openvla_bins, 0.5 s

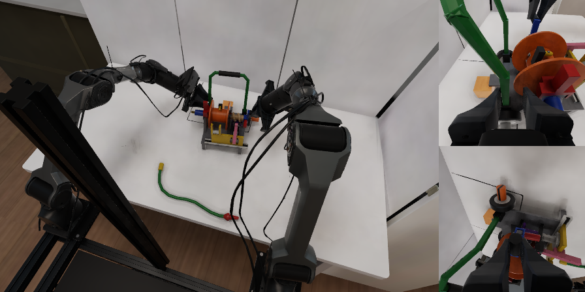R 120 -110 879, -38 18 91, -14 96 -25, 15. L -38 -156 955, 85 42 31, -20 80 -57, 29. Camera 799, 0 -57 -82

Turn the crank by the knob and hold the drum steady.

126 129 129 128 128 129 0 119 126 126 128 128 130 75
